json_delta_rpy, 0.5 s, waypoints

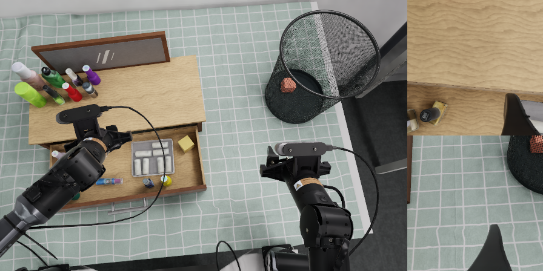R 253 -306 215, 71 -3 -71, -4 -100 0, 61. L 340 108 184, 54 7 -84, 13 -99 -1, 30. Camera 124 -103 842, 28 -3 -96, -9 -100 1

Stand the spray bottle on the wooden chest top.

{"right": {"position": {"x": -0.1, "y": 0.3, "z": -0.1}, "rotation": {"roll": 0.1, "pitch": 0.0, "yaw": -0.1}, "grip": 0.63}, "left": {"position": {"x": -130.4, "y": -67.4, "z": -48.7}, "rotation": {"roll": -0.5, "pitch": 3.0, "yaw": -15.3}, "grip": 0.28}}
